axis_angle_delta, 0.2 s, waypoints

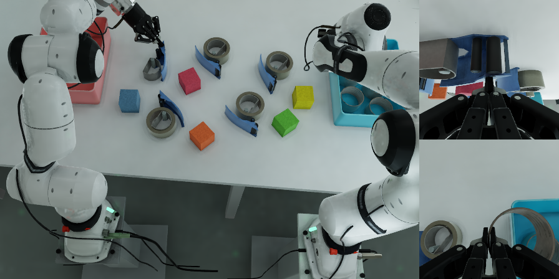R 606 -352 177, 49 7 -87, 1 -100 -8, 6. L 613 237 72, -33 -66 -67, 89 -45 0, 0. Camera -246 -4 1195, 40 2 -92, 8 -100 1

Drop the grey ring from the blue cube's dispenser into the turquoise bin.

right position: 0.2 -5.5 -0.2; rotation: -0.55 -0.24 0.80 0.9; gripper: 0.0
left position: -0.1 0.1 -0.8; rotation: 0.22 0.97 0.05 0.2
